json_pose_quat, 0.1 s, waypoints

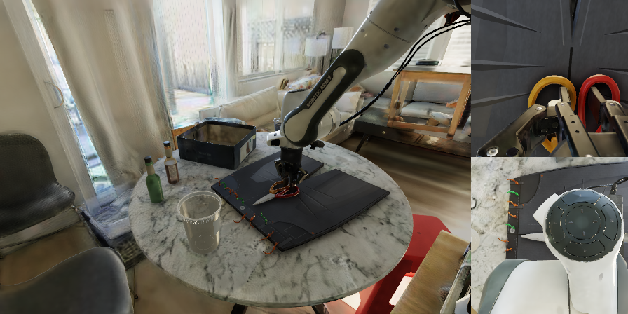R 558 -57 31, 0 0 -100, -100 1 0, 27. Camera 112 516 515, 72 -53 -45, -61 -79 -3
{"arm": {"position": [0.558, -0.057, 0.031], "rotation": [0.000, 0.703, -0.711, -0.002], "gripper": 0.027}}

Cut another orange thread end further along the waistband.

{"arm": {"position": [0.613, -0.054, 0.033], "rotation": [0.001, 0.705, -0.710, -0.001], "gripper": 0.000}}
